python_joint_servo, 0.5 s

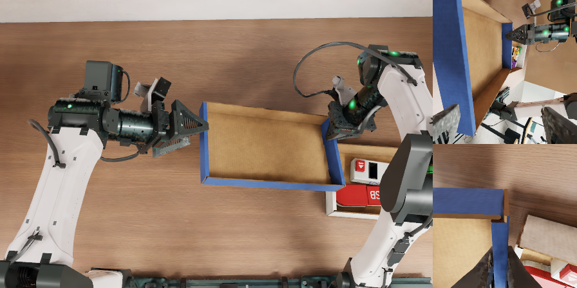R joints -6 118 95 -78 -16 -10, 352 -241 87, -17 29 -94, 1 -96 -29, 9. L joints -3 85 76 -63 59 -20, 292 82 256, 8 -86 -50, 5 -49 87, 74. Camera 33 30 886, 35 1 -94, -1 -100 -1
right.servo_j([-0.100, 2.068, 1.665, -1.363, -0.274, -0.174])
right.gripper.move(0.009)
left.servo_j([-0.055, 1.489, 1.332, -1.099, 1.028, -0.344])
left.gripper.move(0.074)

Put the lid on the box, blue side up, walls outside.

right.servo_j([-0.168, 2.114, 1.783, -1.433, -0.380, -0.335])
right.gripper.move(0.000)
left.servo_j([-0.050, 1.503, 1.341, -1.090, 1.072, -0.368])
left.gripper.move(0.075)
